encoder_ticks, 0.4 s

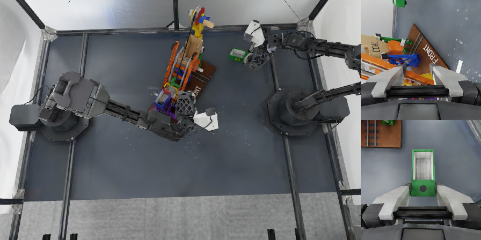R joints -64 -15 58 36 24 -63, 227 -292 80, 26 43 -86, 87 -49 2, 42. L joints -15 35 -5 65 72 -45, 35 -50 103, 79 -28 -55, -60 -14 -79, 48. Camera -319 -13 968, 30 1 -95, -2 -100 -1
1316,1880,2705,2461,2318,1333,42,1876,2445,1992,2787,2865,1532,48

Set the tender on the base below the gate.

1527,1910,2749,2399,2125,1575,0,1872,2441,1978,2807,2870,1517,47
